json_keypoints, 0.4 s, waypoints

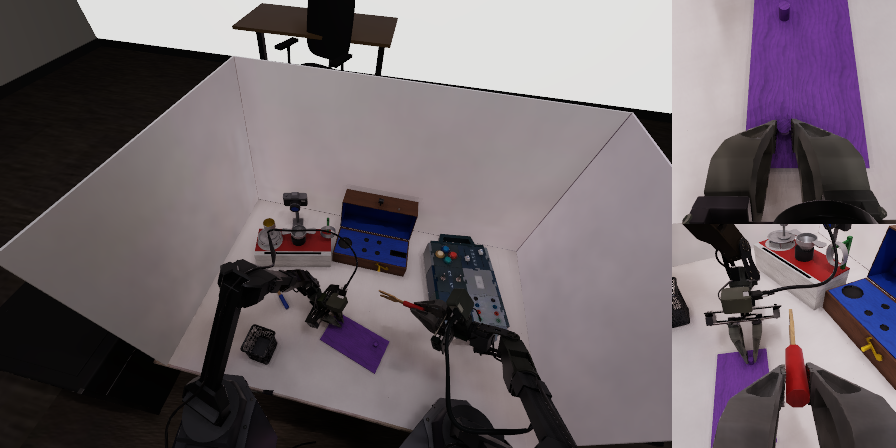R 260 -179 261, 50 75 -44, 83 -55 -1, 13. L 292 15 20, -27 -58 -77, -90 43 0, 12. Camera -66 26 987, 63 3 -78, 9 -100 3
{"right": {"points": [200.8, -269.5, 314.0, 246.2, -170.3, 261.6, 274.1, -188.7, 261.4]}, "left": {"points": [324.6, 84.6, 112.5, 277.6, 22.1, 20.1, 306.2, 8.6, 20.1]}}

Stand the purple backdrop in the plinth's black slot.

{"right": {"points": [200.6, -270.2, 312.6, 251.1, -174.0, 260.7, 267.9, -184.9, 260.7]}, "left": {"points": [317.3, 90.0, 180.7, 289.4, 32.9, 78.4, 307.5, 24.6, 80.1]}}
